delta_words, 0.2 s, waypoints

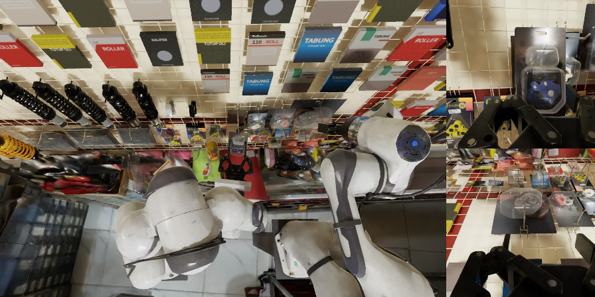R 353 772 321, -1 88 48, -100 0 0, 88. L 48 1028 317, 9 1 100, 100 1 -9, 62. Camera 1640, -1 95 30, 100 1 0

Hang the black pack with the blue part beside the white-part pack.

R open 1 L right 4 down 13 away 5 tipright 1 close 40
